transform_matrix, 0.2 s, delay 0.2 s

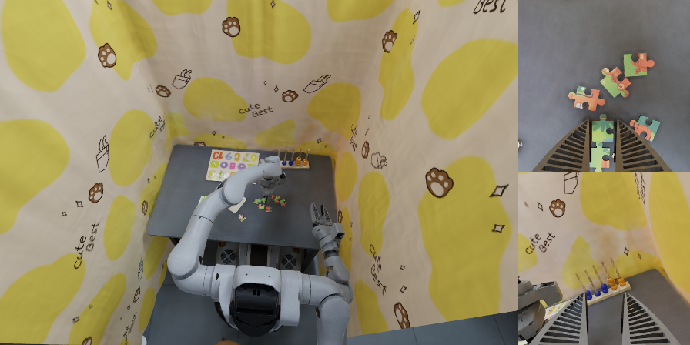R 426 -262 213, 97 16 -17, 7 -91 -41, 47. L 548 -17 23, 0 0 -100, -92 -38 0, 32. Camera -159 3 1384, 54 2 -84, 8 -100 2
right matrix: 0.222 0.072 0.972 0.426 -0.391 -0.907 0.156 -0.262 0.893 -0.415 -0.174 0.213; gripper: 0.047
left matrix: 0.380 -0.925 -0.002 0.548 -0.925 -0.380 0.000 -0.017 0.000 0.002 -1.000 0.023; gripper: 0.032

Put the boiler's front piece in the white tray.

right matrix: 0.222 0.072 0.972 0.426 -0.391 -0.907 0.156 -0.262 0.893 -0.415 -0.173 0.213
left matrix: 0.383 -0.924 -0.001 0.549 -0.924 -0.383 0.005 -0.014 -0.005 -0.001 -1.000 0.022
